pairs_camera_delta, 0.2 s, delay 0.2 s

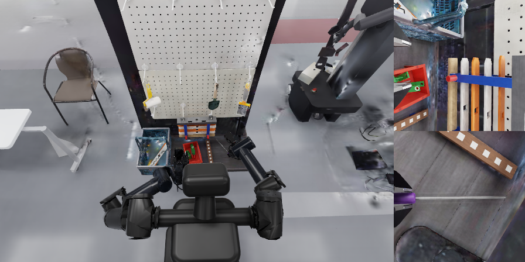R 238 164 1437, -16 29 94, 83 -48 29, 15. L -96 143 1248, -4 -43 90, 100 -4 2, 47. Camera 1342, -1 -57 -82

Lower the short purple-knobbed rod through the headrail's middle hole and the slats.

R: position x=-14 y=+31 z=-67 rotation rx=+2.6 ry=+2.7 rz=+3.0 grip=-15 | L: position x=+0 y=+0 z=+0 rotation rx=-0.1 ry=+0.1 rz=+0.0 grip=+1
